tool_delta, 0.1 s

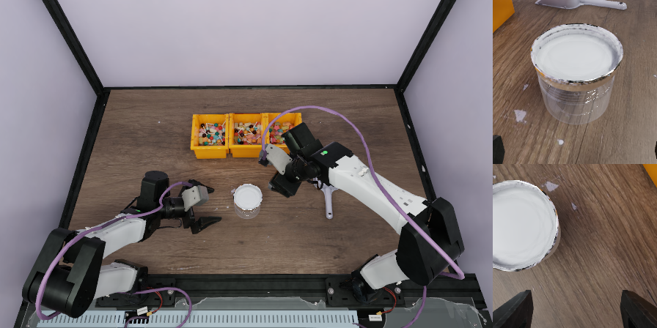R 79 804 439, -42 87 25, 49 -1 87, 52. L -100 861 389, 88 41 25, 27 0 -96, 87. Camera 945, -1 85 52, 100 1 0

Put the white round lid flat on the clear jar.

R495496497502500500501 L500500500500500500501
